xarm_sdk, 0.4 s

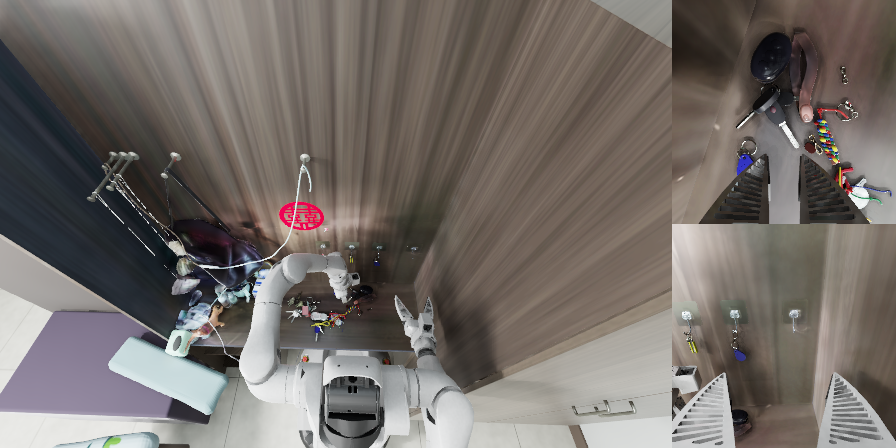R 360 -258 340, 94 0 -34, -1 -100 -3, 119. L 492 21 42, 4 -9 -100, -95 -31 -1, 36. Camera -121 28 1446, 62 2 -79, 3 -100 -1
right.set_servo_cartesian([360.2, -258.4, 339.6, -174.8, -70.2, -5.7])
right.set_gripper_position(840)
left.set_servo_cartesian([491.9, 21.4, 41.7, -179.4, -5.4, -72.3])
left.set_gripper_position(258)

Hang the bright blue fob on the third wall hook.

left.set_servo_cartesian([520.0, 42.9, 40.8, -179.1, -9.4, -67.5])
left.set_gripper_position(292)
